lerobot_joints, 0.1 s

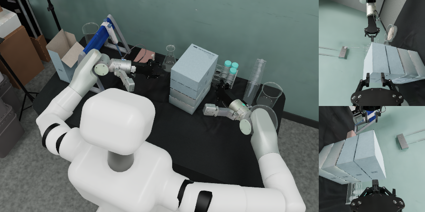R joints 59 61 -77 -89 -4 -23 1, 555 -131 249, 61 77 -17, 31 -4 95, 0. L joints -25 39 18 -89 12 -40 -43, 516 107 267, 42 -89 -18, -30 5 -95, 31. Camera -250 -233 1255, 50 23 -83, 42 -91 0
{"right_j1.pos": 58.9, "right_j2.pos": 61.4, "right_j3.pos": -77.3, "right_j4.pos": -89.2, "right_j5.pos": -3.7, "right_j6.pos": -23.3, "right_j7.pos": 1.1, "right_grip.pos": 0, "left_j1.pos": -24.9, "left_j2.pos": 39.3, "left_j3.pos": 17.8, "left_j4.pos": -88.7, "left_j5.pos": 12.0, "left_j6.pos": -39.9, "left_j7.pos": -42.5, "left_grip.pos": 45}

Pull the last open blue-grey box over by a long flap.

{"right_j1.pos": 58.9, "right_j2.pos": 61.4, "right_j3.pos": -77.3, "right_j4.pos": -89.2, "right_j5.pos": -3.7, "right_j6.pos": -23.3, "right_j7.pos": 1.1, "right_grip.pos": 0, "left_j1.pos": -24.4, "left_j2.pos": 39.5, "left_j3.pos": 17.4, "left_j4.pos": -88.9, "left_j5.pos": 11.9, "left_j6.pos": -39.6, "left_j7.pos": -42.5, "left_grip.pos": 46}
